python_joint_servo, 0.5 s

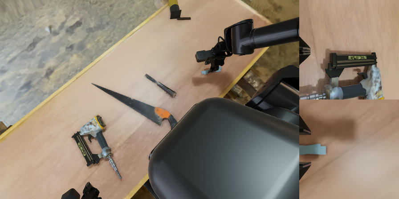R joints 10 -93 41 -105 -34 30 26, 238 -523 72, 3 2 -100, 83 -56 2, 46. L joints 69 46 25 -137 53 36 14, 232 355 115, 57 -8 -82, -16 -99 -1, 0. Camera 166 39 904, 20 -20 -96, -70 -71 0
right.servo_j([0.174, -1.623, 0.709, -1.840, -0.594, 0.517, 0.451])
right.gripper.move(0.046)
left.servo_j([1.201, 0.808, 0.444, -2.388, 0.932, 0.629, 0.240])
left.gripper.move(0.000)

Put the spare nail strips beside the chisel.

right.servo_j([0.202, -1.645, 0.732, -1.770, -0.520, 0.416, 0.503])
